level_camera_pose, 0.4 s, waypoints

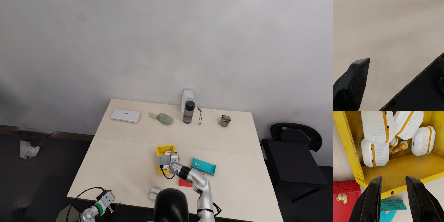R 67 981 465, -1 94 34, -2 -34 94, 27. L -243 1010 271, 47 62 63, 67 21 -71, 78. Camera 1073, 2 75 66, 100 -3 0
R517745366499594534498466594027 L439753318547562563567521429078

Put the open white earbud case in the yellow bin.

R540740343471590533498465594026 L459752319549581533532519407072
